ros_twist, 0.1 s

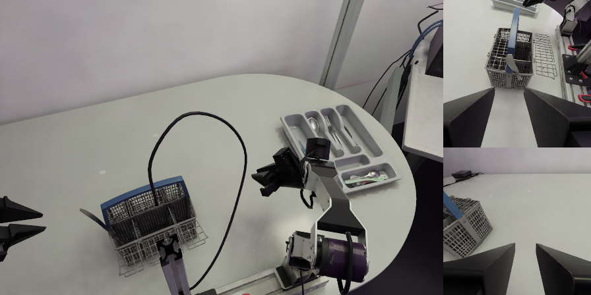R 258 -286 146, 69 50 -53, 50 -85 -15, 26. L 234 251 248, 14 -71 -69, -98 -20 1, 39. Camera -213 -5 867, 62 -23 -75, -34 -94 0

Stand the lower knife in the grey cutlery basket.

right_twist: {linear: {x: 0.029, y: -0.141, z: -0.017}, angular: {x: -0.05, y: 0.14, z: -0.13}}
right_gripper: {position: 0.026}
left_twist: {linear: {x: 0.000, y: 0.000, z: 0.000}, angular: {x: 0.00, y: 0.00, z: 0.00}}
left_gripper: {position: 0.040}
